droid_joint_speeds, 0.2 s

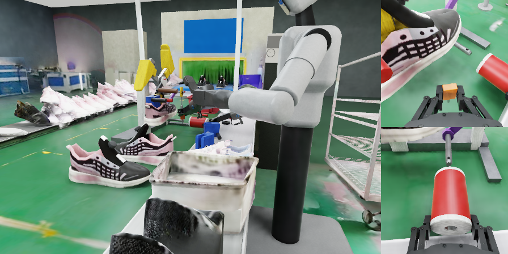R joints 5 28 -59 -113 40 11 -68, 414 -90 24, 91 -6 -41, -7 -100 0, 56. L joints -32 47 52 -103 -51 22 -6, 499 41 93, 60 -68 -42, -75 -66 1, 20. Camera 146 1144 328, 27 -93 -25, -96 -28 1

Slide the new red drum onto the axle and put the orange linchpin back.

[0.00, -0.01, 0.00, 0.00, -0.01, 0.00, 0.00, 0.78, 0.00, 0.00, 0.00, 0.00, 0.00, 0.00, 0.00, 1.00]
